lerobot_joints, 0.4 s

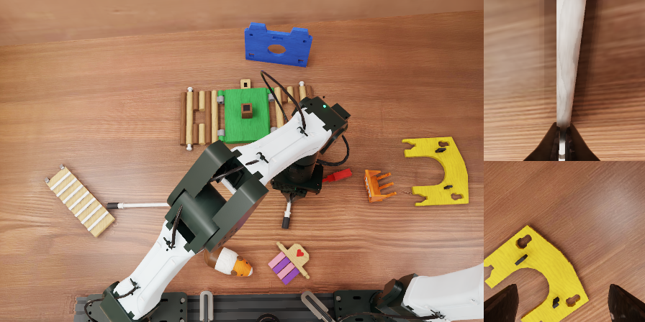R joints -35 99 86 -61 2 0, 304 -475 152, 21 -16 -97, -59 -80 0, 62. L joints -49 140 111 -79 14 -32, 230 -72 17, -36 9 -93, -24 -97 0, 7. Camera 50 10 786, 33 3 -94, -1 -100 -4
{"right_j1.pos": -35.2, "right_j2.pos": 99.4, "right_j3.pos": 85.8, "right_j4.pos": -60.9, "right_j5.pos": 2.0, "right_j6.pos": 0.3, "right_grip.pos": 68, "left_j1.pos": -49.2, "left_j2.pos": 139.7, "left_j3.pos": 110.7, "left_j4.pos": -78.9, "left_j5.pos": 13.9, "left_j6.pos": -32.4, "left_grip.pos": 7}

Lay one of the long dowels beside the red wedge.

{"right_j1.pos": -35.2, "right_j2.pos": 99.4, "right_j3.pos": 85.8, "right_j4.pos": -60.9, "right_j5.pos": 2.0, "right_j6.pos": 0.3, "right_grip.pos": 68, "left_j1.pos": -49.2, "left_j2.pos": 140.0, "left_j3.pos": 111.5, "left_j4.pos": -78.7, "left_j5.pos": 14.1, "left_j6.pos": -32.8, "left_grip.pos": 0}
